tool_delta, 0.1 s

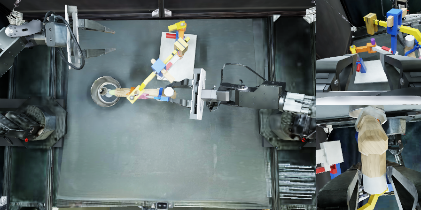R 17 677 92, -90 42 9, -11 -1 -99, 28. L -138 554 215, 95 29 5, -3 25 -97, 36. Camera 855, -2 100 8, 100 2 0

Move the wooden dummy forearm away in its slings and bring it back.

R495501498500499500472 L500500500500500500501
